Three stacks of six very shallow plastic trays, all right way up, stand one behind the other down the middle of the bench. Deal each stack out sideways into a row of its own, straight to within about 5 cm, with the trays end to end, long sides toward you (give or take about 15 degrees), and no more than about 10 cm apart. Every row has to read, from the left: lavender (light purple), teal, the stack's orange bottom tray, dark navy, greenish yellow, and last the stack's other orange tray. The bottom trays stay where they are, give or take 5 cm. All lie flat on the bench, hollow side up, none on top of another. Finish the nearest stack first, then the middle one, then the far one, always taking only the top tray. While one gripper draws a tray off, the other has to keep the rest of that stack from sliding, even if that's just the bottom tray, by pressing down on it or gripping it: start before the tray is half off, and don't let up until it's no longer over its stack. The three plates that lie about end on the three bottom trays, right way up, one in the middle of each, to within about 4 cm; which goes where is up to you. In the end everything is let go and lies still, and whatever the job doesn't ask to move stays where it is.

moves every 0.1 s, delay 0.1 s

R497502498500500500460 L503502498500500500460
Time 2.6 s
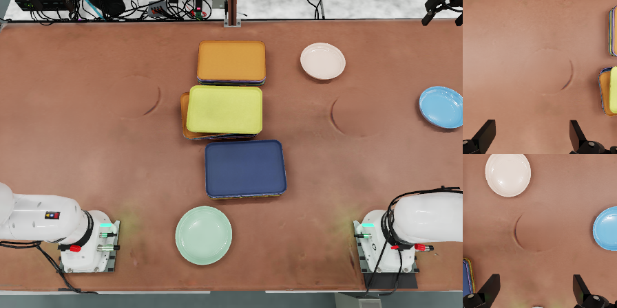C568 R641647403497600498600503501089e635592288 L375647418505600502600495491089e371595300

R494504497500499501460 L505505496500500499460
R477514488500498502460 L518517485500499498460
R461523480500496504460 L532527474500499496460
R439536468500494506467 L550541458501498494464
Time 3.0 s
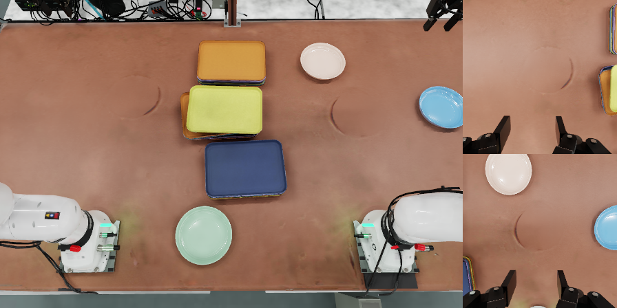C568 R639650402497600496600503502051e634592287 L377650418505600500599495491052e371595299

R425544457500492507473 L563550444501497492474
R418548449501492507488 L568555433502497491488
R416550444501493508500 L568558428502497490500
R417550443502493508500 L566559427502496490500
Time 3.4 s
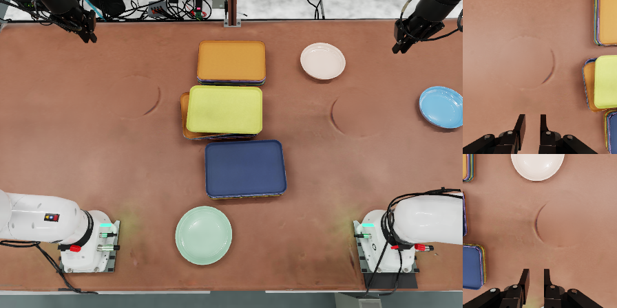C568 R613665392490599492599511513021e633591280 L398668404513599498599487492021e372593287

R419550444502493508500 L564559428502496490500
R421550445502493508500 L564559430502495491500
R421550447501494509500 L563558432502495491500
R421550448501494509500 L563558433502495491500
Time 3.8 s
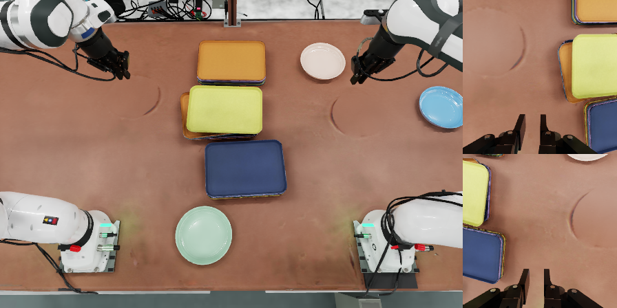C568 R587682376483598489595519523021e632592272 L420688384523597498597477494021e372592275

R422550450501494508500 L562557435502495491500
R422549451501494508500 L562556436502495491500
R421549452500493508500 L561556438502495491500
R420550454500493508500 L561555439502496492500
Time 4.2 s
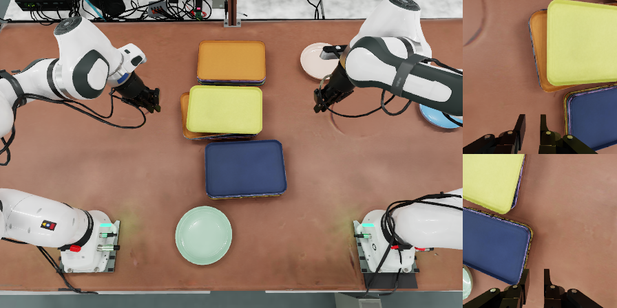C568 R566696363476596487592526530021e631592271 L438704368531595498595469497021e373593270

R419552457499493508500 L560556441502496492500
R418554459498493508500 L559556445501496492500
R417556459498492508500 L559557449500496493500
R416556460498491508500 L547549462500498495500
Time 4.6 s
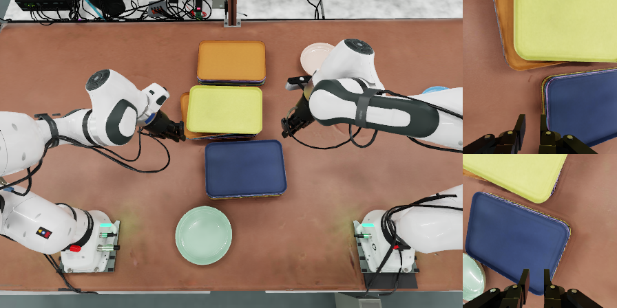C568 R538713347470594484586534538021e625592278 L460722346541591501591459501021e376593273

R415556461497491509500 L537540473500499496500
R423548467497492508500 L522525489
R429541474497493508500 L514512499
R448527486498495506500 L509503505
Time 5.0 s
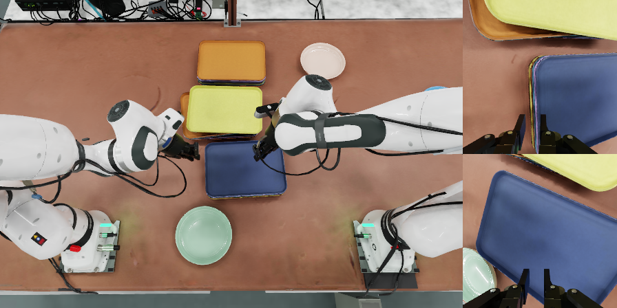C568 R520727335466592480581539544021e616594290 L467733338542591500591458502021e382593280

R463515495499497505500 L507498506
R478505501499499504500 L505497505
R486498503500500503500 L504498505
R490495503 L504499503
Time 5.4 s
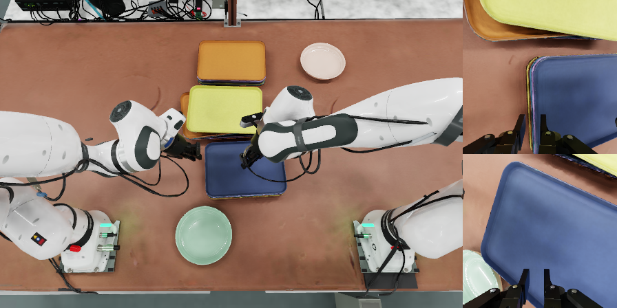C568 R511734332464591477578542546021e609598298 L468733339543590500590457502021e383593282

R491495502 L503500502
R492496502 L502501501
R492496501
R493497501
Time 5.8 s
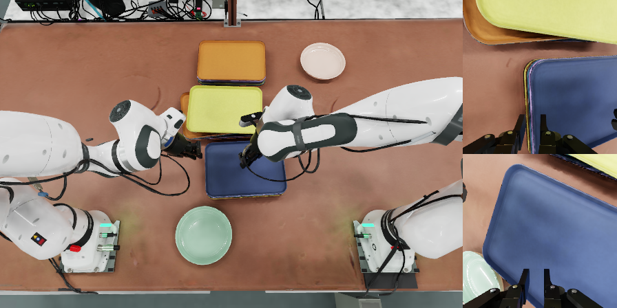C568 R510733332464590477578543546021e608598298 L469732340544590501590456502021e383593282

R495498500
R497499500
hold
hold
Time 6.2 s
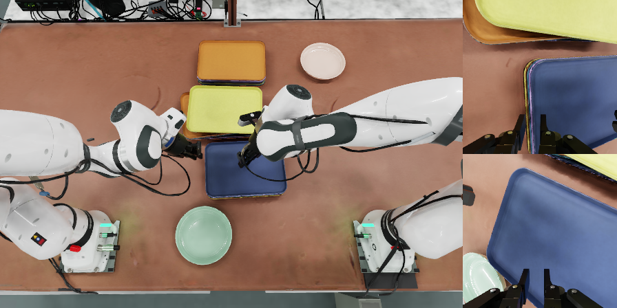C568 R508732332463590478577544546021e608598298 L469733340544590501590456502021e384593282

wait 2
R500503500
R501505500
R502514500
R503523500
R505530500
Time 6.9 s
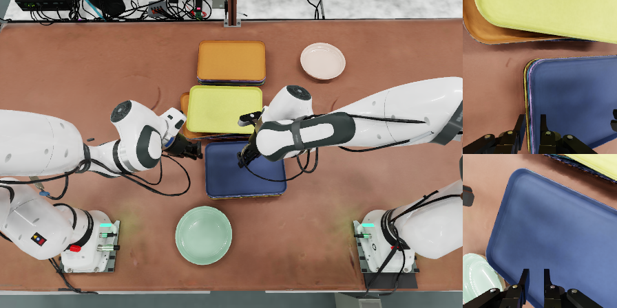C568 R508734333462590478577544546021e607599300 L469733340544590501590456502021e384593282

R506535500
R506529499
R505522499
R503512499
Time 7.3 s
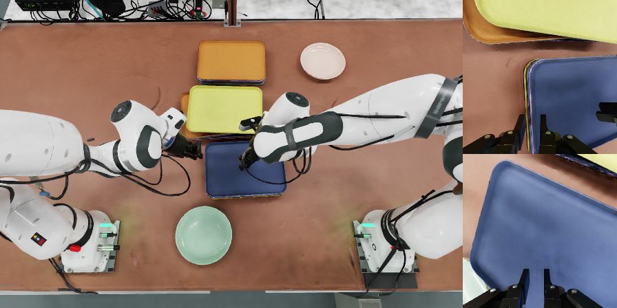C568 R510744333463590478577544546021e604601304 L469733340544590501590456502021e384593282

R501505500
R500501500
R500501500
hold
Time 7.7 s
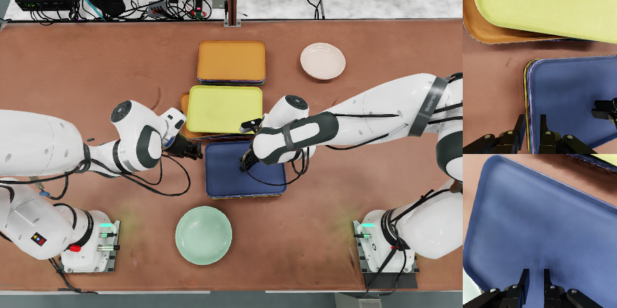C568 R510745332463590478577543546021e603602306 L469733340544590501590456502021e384593282

R500502500
R500503500
R500504500
R500504500
R500504501
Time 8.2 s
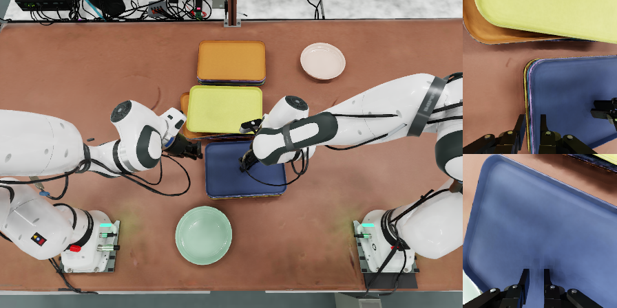C568 R510746332463590478577543546021e603603306 L469733340544590501590456502021e384593282

R500503501
R500503501
R500504501
R500505501
R500506500
R500507500
R500507500
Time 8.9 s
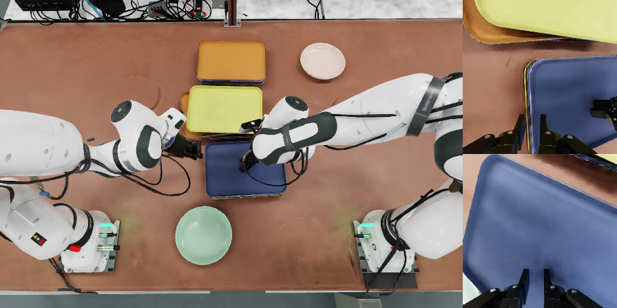C568 R510746332462590478577544546021e603603307 L469733340544590501590456502021e384593282

R500508500
R500508500
R500508500
R500508500
R501508500
R501508500
R501508500
R501508500
R501508500
R501508500
R501508500
R501505500 L505498500
R501501500 L510498499
R501488500 L527495499
R501474500 L543494499
R501466500 L548495500
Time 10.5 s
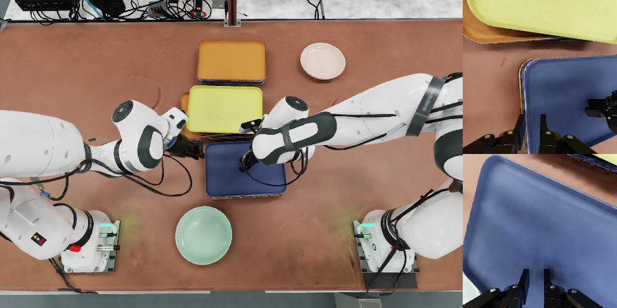C568 R509746333462590478577544546021e603602306 L474730339545589501589455502021e384593283

R504459498 L546500501
R511466499499501498500 L532507503
R518475501499502498500 L519512504
R538487510499508497500 L509513504
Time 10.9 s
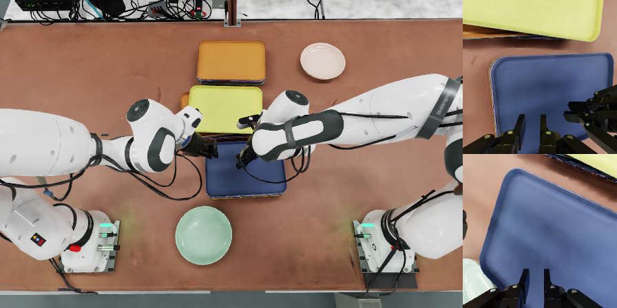C568 R506737333459589478576546546021e606600303 L484727338546589502589454502021e387594284

R556497517499514496500 L505512503
R579501527499522496500 L504510503
R593502535500527497500 L504509503
R598500537501528498500 L504508503
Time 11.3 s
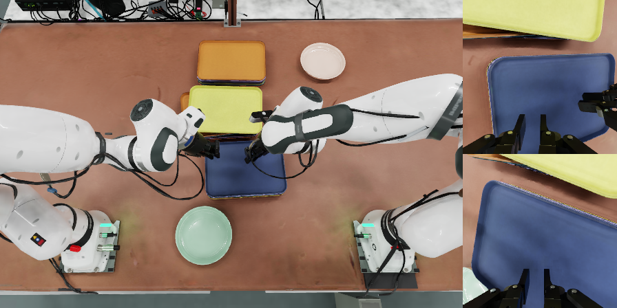C568 R520739341457589484584546529021e610598300 L485729339545589501589455502021e388594287

R597499535501527498500 L503506502
R577496525501521498500 L501504502
R558494516501516498500
R533496506501509499500
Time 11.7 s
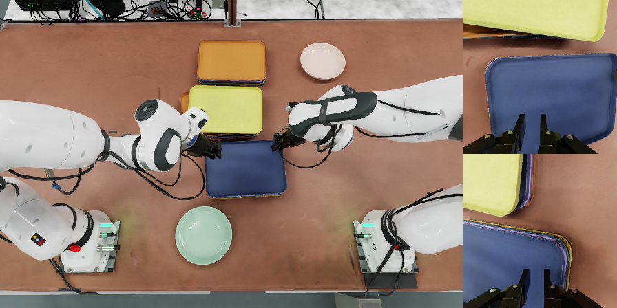C568 R543742352456590495589544508021e615595297 L486731339544590501590456502021e390595289

R517498499502505499500 L498498500
R507504496 L499498499
R502509495 L499498499
R500513494 L499498499
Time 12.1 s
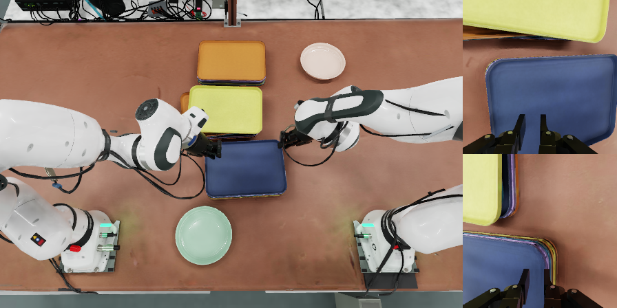C568 R545742353456590498589544504021e616595296 L486731340544590501590456502021e390595289

R499517494 L499498499
R499515496 L499498499
R498510499 L499498499
R498505501 L499498499
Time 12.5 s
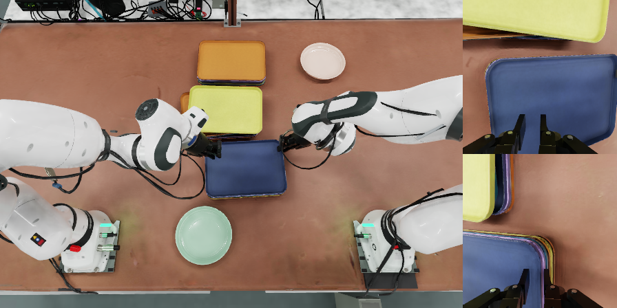C568 R545746352457590498590544505021e615596298 L486731339544590501590456502021e390595289

R498502502 L499498499
R498500501 L498498500
L498498500
L498498500
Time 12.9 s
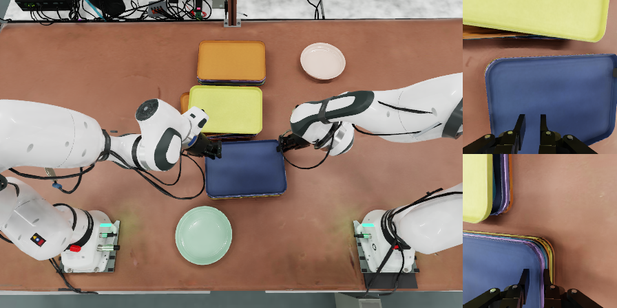C568 R545747352457590498590543505021e614597299 L486731340544590501590456502021e390595289

L499498499
L499498499
L498499499
L498500499
L498501498
L498501498
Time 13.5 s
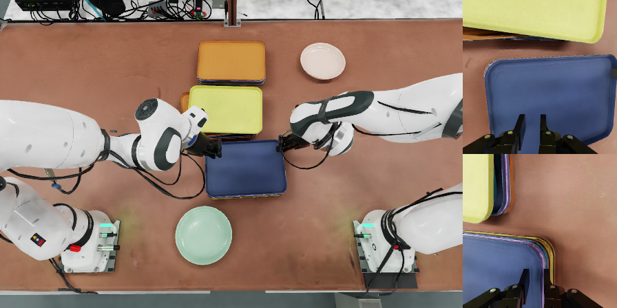C568 R545747352457590498590543505021e614597299 L486730340544590501590456502021e390595288

L498501498
L498500499
hold
hold
hold
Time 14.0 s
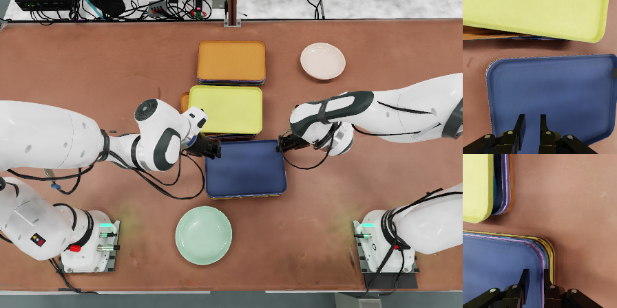C568 R545747352457590498590543505021e614597299 L485730339544590501590456502021e390595288

hold
hold
R501500500500500501478
R502500501500500501478
R503500501500500500479
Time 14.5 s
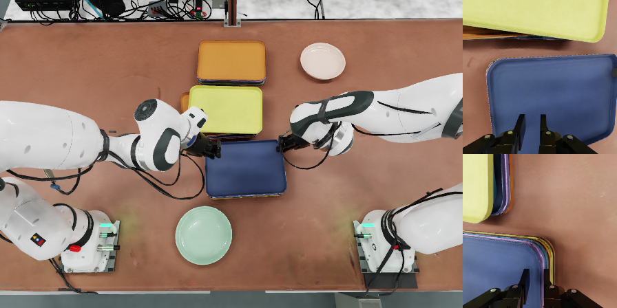C568 R545747352456590499590544505005e614597300 L485730339544590501590456502021e389595288

R503499500499500500495
R503499500499500500495
R503499500499500500495
R503496500
R502493500
R503484500
R503474500
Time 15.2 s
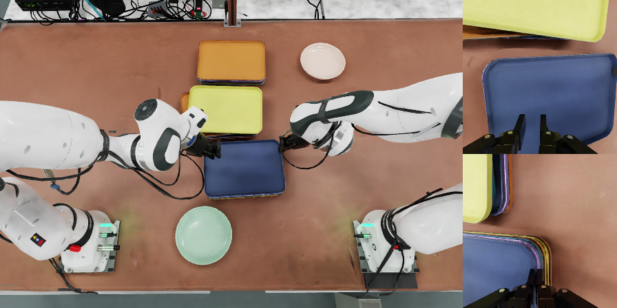C568 R545747352457590498590543505005e614597299 L485730339544590501590456502021e389595288

R503471500
R504470499
R515474497
R526480495
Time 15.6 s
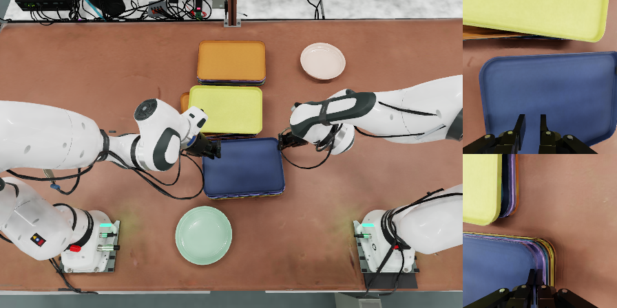C568 R544743354457590499590543505005e615596297 L485730339544590501590456502021e389595288

R546485492498502501495 L501500500
R562487490
R568487489498502501495 L501504500
R566485489 L501507500
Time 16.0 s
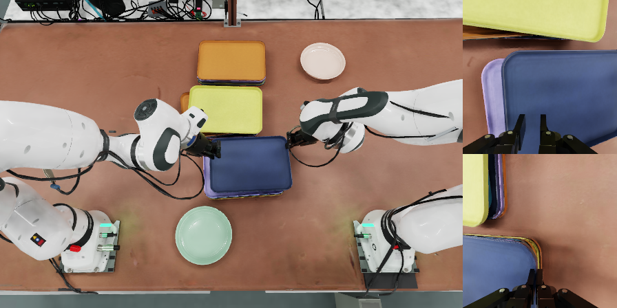C568 R554743354458591499591542503005e618594294 L485730339544590501590456502021e389595288

R549484488 L502518501
R533484488 L503529501
R518485488 L504540502
R511487489 L506549503
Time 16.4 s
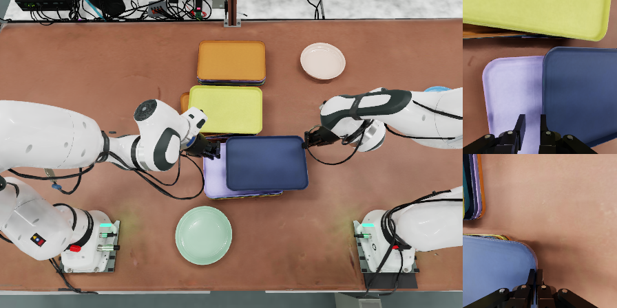C568 R567742354458591500591542501005e623593288 L485732339544590500590456502021e390595289

R508488490 L509546503
R507489491 L511540504
R507489491 L512529505
R507489491 L510520506
